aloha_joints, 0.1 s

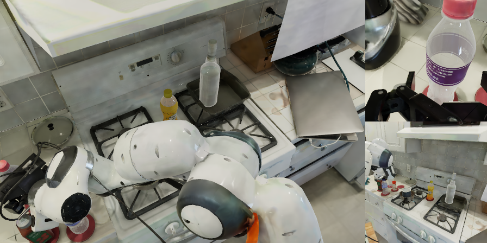R joints 27 37 30 -95 -125 167 -67, 446 674 168, 54 65 -53, 77 -64 -1, 86. Camera -4 260 959, 60 -11 -79, -18 -98 0
[0.471, 0.641, 0.530, -1.666, -2.175, 2.921, -1.172, 1.00]

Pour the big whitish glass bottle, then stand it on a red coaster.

[0.462, 0.613, 0.532, -1.694, -2.179, 2.920, -1.163, 1.00]
